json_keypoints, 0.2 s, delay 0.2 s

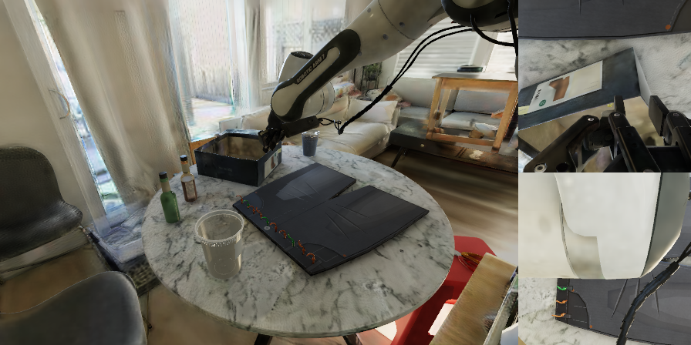R 775 -27 178, 43 0 -90, -2 100 -1, 30. Camera 112 516 515, 72 -53 -45, -61 -79 -3
{"arm": {"points": [723.9, -27.2, 286.6, 776.0, -52.5, 178.5, 774.8, -2.4, 177.8]}}

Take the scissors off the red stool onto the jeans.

{"arm": {"points": [670.4, -43.4, 292.4, 714.8, -68.7, 181.0, 716.2, -18.8, 181.4]}}
